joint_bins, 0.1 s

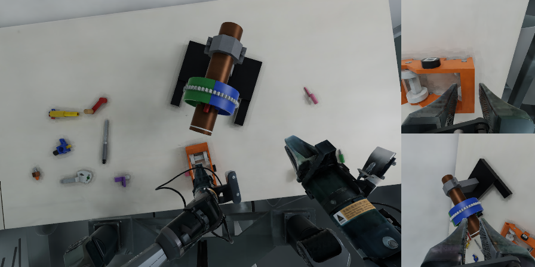R joints 23 58 -51 2 41 90, 271 -194 294, 69 27 -67, -62 -25 -75, 19. L joints -66 111 -68 -1 52 16, 145 -17 56, 0 0 -100, -98 -18 0, 33. Camera 296 -17 696, 2 1 -100, -5 -100 -1

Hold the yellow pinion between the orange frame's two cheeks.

128 128 128 128 128 128 46 128 126 126 128 132 128 87
